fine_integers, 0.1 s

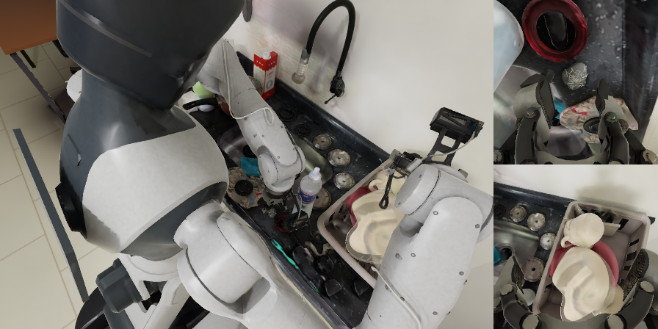R 459 -349 325, 80 23 -56, 27 -96 -1, 121. L 253 -122 27, 0 0 -100, -97 26 0, 44. Camera -55 -353 777, 39 45 -81, 77 -64 1
45925,-34877,32493,-26342,-3491,-14062,12060,25284,-12217,2749,19059,-24922,-15,4429

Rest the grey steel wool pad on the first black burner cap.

45925,-34877,32493,-26342,-3491,-14062,12060,25459,-12117,2138,19143,-24856,34,4378
